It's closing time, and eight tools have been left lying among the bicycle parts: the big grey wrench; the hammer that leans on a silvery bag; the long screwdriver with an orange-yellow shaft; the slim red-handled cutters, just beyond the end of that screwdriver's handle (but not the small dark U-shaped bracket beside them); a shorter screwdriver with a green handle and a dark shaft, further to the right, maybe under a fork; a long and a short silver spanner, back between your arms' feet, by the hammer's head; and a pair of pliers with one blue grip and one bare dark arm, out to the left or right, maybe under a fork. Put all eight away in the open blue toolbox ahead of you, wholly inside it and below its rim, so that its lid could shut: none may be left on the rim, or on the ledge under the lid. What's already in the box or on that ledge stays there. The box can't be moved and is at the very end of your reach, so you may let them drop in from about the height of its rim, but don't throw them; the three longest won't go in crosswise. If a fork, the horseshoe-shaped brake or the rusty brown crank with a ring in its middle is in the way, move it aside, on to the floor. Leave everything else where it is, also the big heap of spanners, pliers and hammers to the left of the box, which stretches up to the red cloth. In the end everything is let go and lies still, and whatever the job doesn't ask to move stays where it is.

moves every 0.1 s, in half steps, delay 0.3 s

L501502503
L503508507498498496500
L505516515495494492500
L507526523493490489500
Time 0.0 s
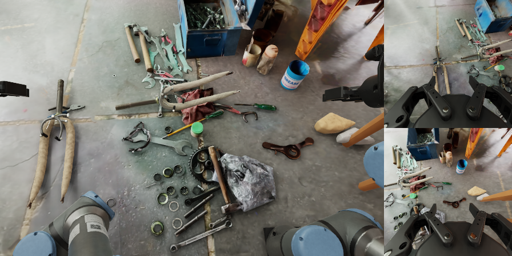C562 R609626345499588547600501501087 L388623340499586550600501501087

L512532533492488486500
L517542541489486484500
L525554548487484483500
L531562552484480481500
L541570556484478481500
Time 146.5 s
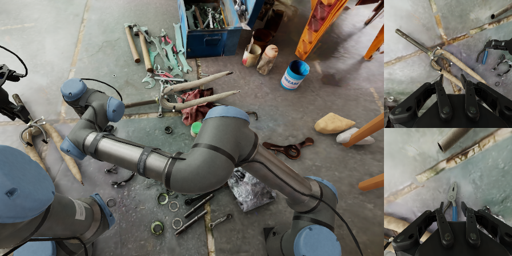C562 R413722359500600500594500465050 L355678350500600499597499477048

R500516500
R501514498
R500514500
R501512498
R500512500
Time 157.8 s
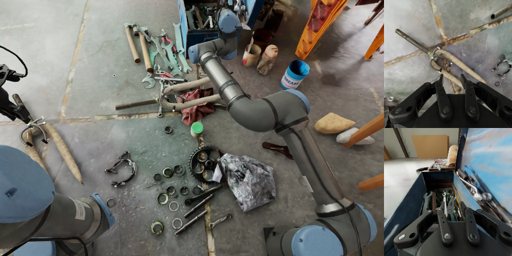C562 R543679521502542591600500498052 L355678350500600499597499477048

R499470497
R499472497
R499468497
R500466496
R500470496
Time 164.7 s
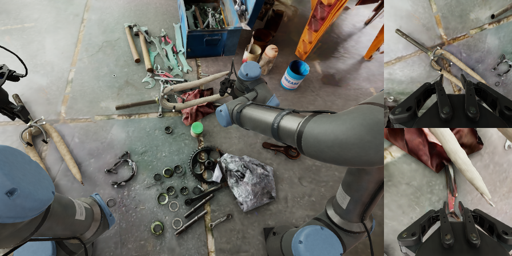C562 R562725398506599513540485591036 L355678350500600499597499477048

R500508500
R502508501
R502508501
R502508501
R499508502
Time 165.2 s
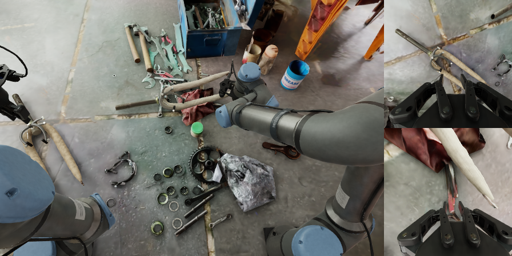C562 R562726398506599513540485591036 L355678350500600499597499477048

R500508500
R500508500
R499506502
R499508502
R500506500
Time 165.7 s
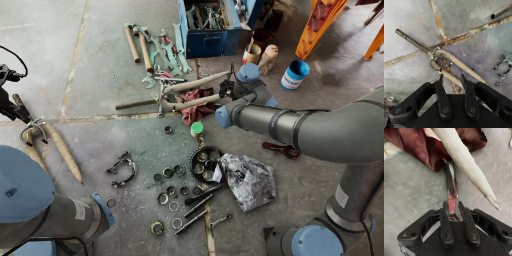C562 R562728399506599513540485591036 L355678350500600499597499477048

hold
hold
hold
hold
R500502500500500500464
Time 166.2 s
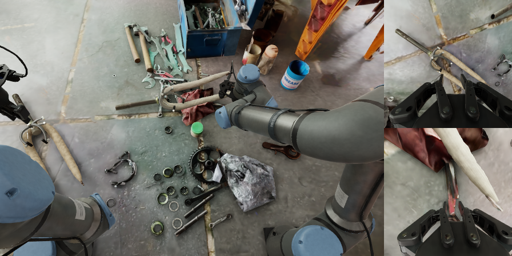C562 R562728399506599513540485591036 L355678350500600499597499477048

R500502500498500499464
R500502500498500499466
R500500500500500500480
R500500500500500500480
R500500500500500500480
hold
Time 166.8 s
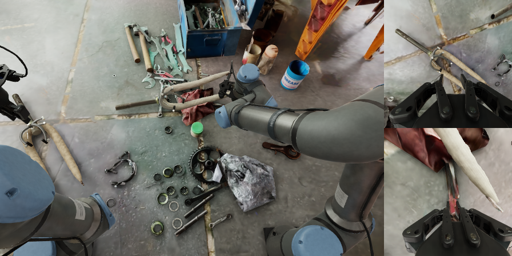C562 R562729399506599513540486591020 L355678350500600499597499477048

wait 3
R500488500
R499476497
R498466496
R498474499
R498474499
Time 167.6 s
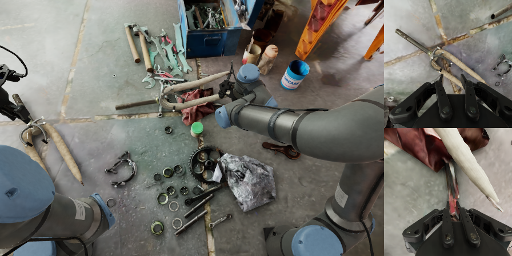C562 R562727398506599513540486591020 L355678350500600499597499477048

R499470497
R499462495
R499472497
R499474497
R499472497
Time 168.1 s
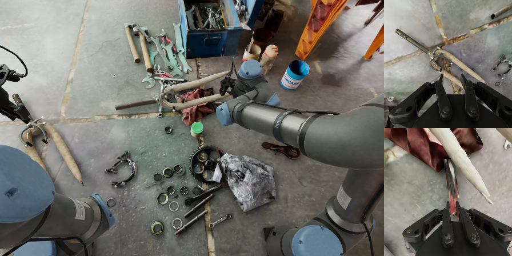C562 R562721397506599513540486591020 L355678350500600499597499477048

R500464496
R499474497
R502474497
R500470496
R501462494
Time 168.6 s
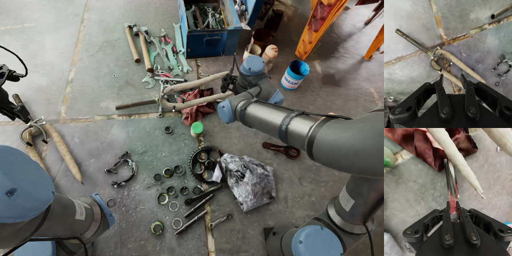C562 R562716396506599513540486591020 L355678350500600499597499477048

R500474496
R502474497
R502472497
R503462495
R502474497
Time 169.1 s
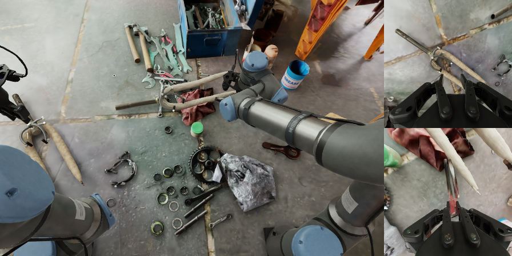C562 R563711395506599513540486591020 L355678350500600499597499477048

R502474497
R502472497
R501464494
R502474497
R501486498
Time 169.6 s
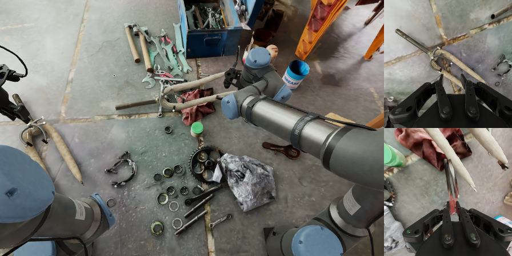C562 R564705394506599513540486591020 L355678350500600499597499477048

R499494502
R499496502
R499496502
hold
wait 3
R498498508
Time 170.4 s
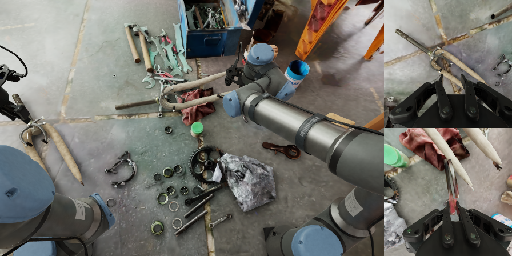C562 R564702394506599513540486591020 L355678350500600499597499477048

R489492529505504503490
R480484560510510504490
R469478596516516505490
R462470627522520506490
R455466653527526509490
R453460673530530512490
R451456688532534513490
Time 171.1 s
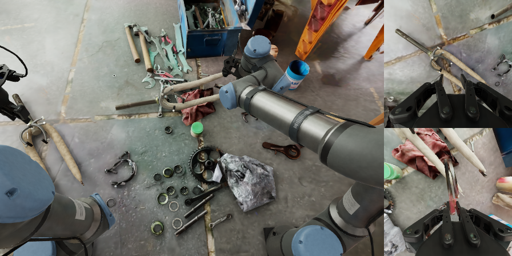C562 R559697409504598521547479586020 L355678350500600499597499477048

R453452696536534515490
R454450702538538519490
R461454699539538521490
R465454695539540524490
R473458683540540527490
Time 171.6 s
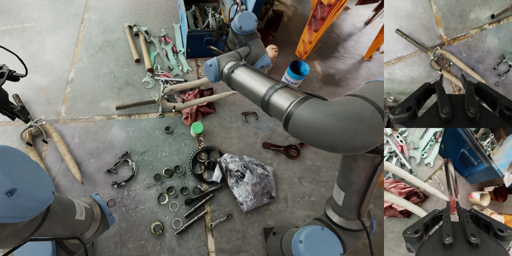C562 R548686451503589546570466563020 L355678350500600499597499477048

R481458673541540530490
R489464655540538531490
R497466639538536530490
R505470618535532531490
R511476601533530530490
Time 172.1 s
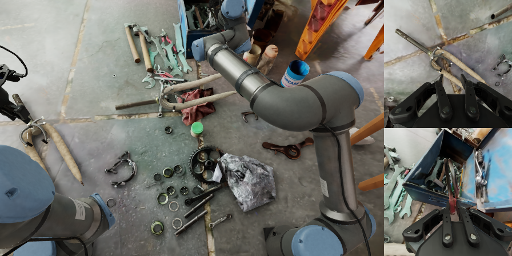C562 R541674492503571571591469527020 L355678350500600499597499477048

R515482582532526529490
R518484567528524527490
R518490551525520525490
R518494537519516519490
R514498523515512514490
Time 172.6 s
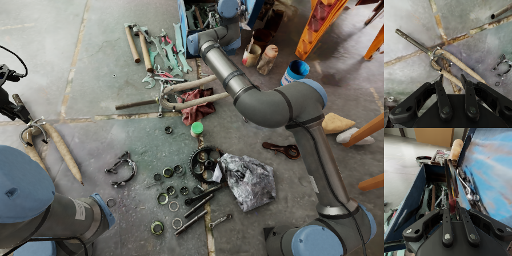C562 R543667514507551586599488499020 L355678350500600499597499477048

R511500513509508508490
R506504506504504505490
R502506504
R502506501
R502506501
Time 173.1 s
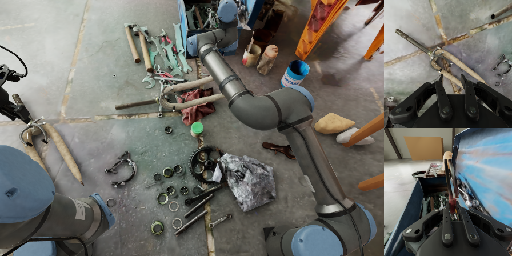C562 R546665519510542590599500490020 L355678350500600499597499477048

R500508500
hold
R500526504
R499576509
R499596509
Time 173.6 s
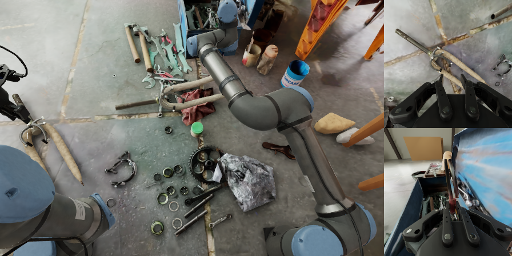C562 R546665520510542590599500490020 L355678350500600499597499477048

R500566504
R500524500
R500506500
R500506500
hold
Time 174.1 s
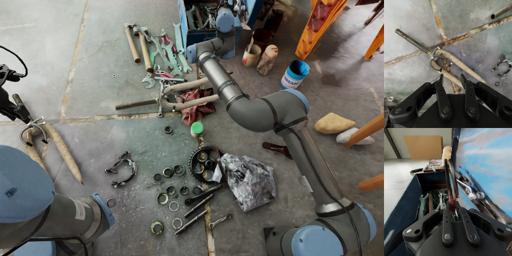C562 R546677521510542590599500490020 L355678350500600499597499477048

hold
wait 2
R500500500500500500525
R500500500500500500525
R500498500500500500525
R500498500500500500516
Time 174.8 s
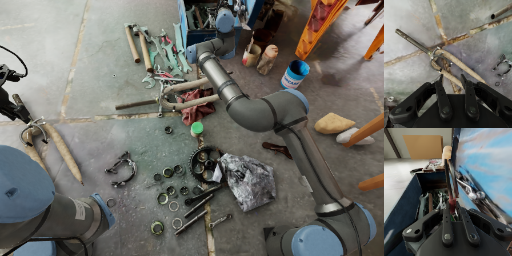C562 R546678521510542590599500490020 L355678350500600499597499477048

R500486500
R501474498
R501472498
R501464498
R501466498
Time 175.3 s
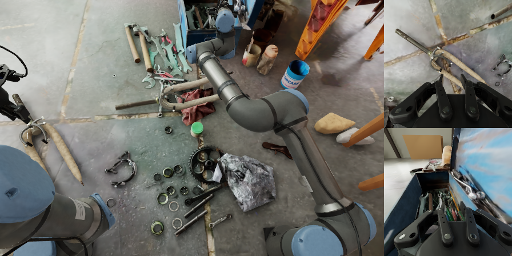C562 R546677521510543590599500490044 L355678350500600499597499477048

R501464498
R501476498
R500488500
R500490500
R500492500
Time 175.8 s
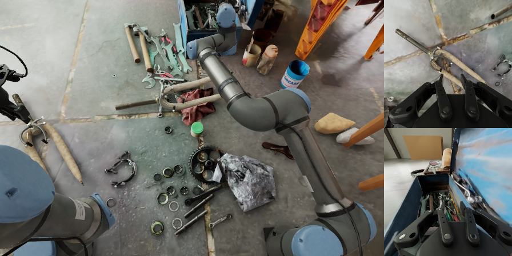C562 R546672520510543590599500490044 L355678350500600499597499477048

hold
R500496500
R500496500
R500496500
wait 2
R492496498
R473494491497496498500
R443492479495490497500
R410490464491484495500
R381486449490482494500
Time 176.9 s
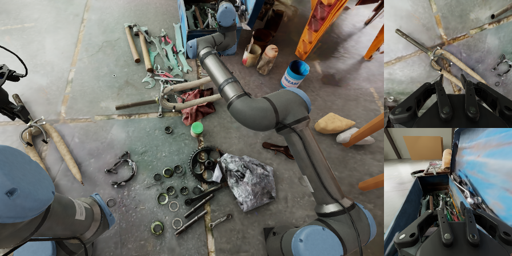C562 R545670520509543590599500490044 L355678350500600499597499477048

R359480432486478492500
R338478412484474488500
R324480390482468487500
R313478365482464484500
R312480340482462484500
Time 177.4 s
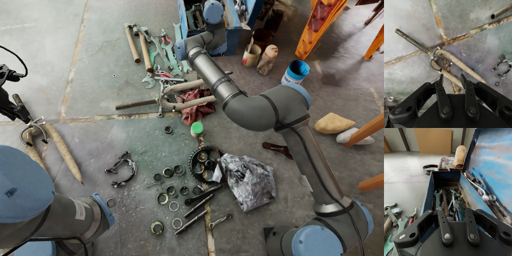C562 R519667508499550586600494505044 L355678350500600499597499477048

R312478312480460483500
R319482286478456482500
R335486260478454479500
R354492240479452478500
R380502220480450476500
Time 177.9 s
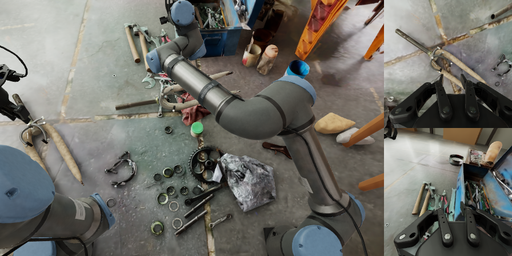C562 R477662471482564574592484536044 L355678350500600499597499477048

R406508206480448476500
R440516196478448475500
R471524191479448473500
R505532193482448472500
R534542199483448473500
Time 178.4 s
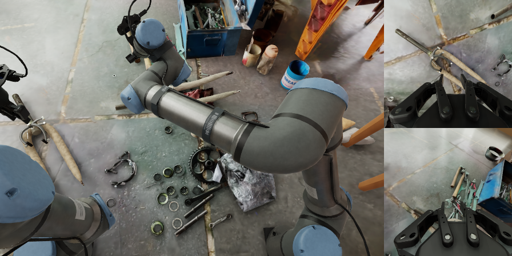C562 R451663408470580552567478571044 L355678350500600499597499477048

R566550212483448473500
R591558229483448473500
R615566251484450472500
R633574272486452473500
R648580297489454472500
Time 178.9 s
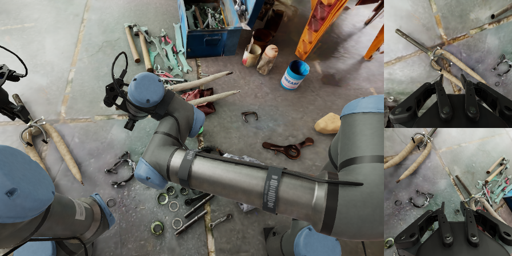C562 R460672341472592528528480594044 L355678350500600499597499477048

R655584323488456474500
R657584350490458475500
R657584373491462476500
R651582395493464477500
R643580416494468480500
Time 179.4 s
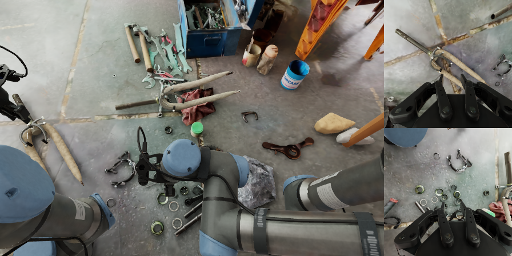C562 R493690296485598510489488599044 L355678350500600499597499477048

R629574436494470482500
R615568451496474484500
R595558464497478486500
R577548474497484489500
R557534483498488492500
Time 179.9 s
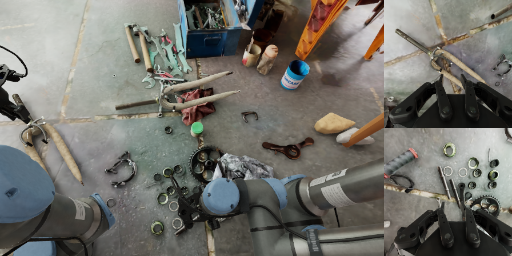C562 R524707278499600504464496593044 L355678350500600499597499477048

R534522490499494495500
R515510495
R503504499
hold
hold
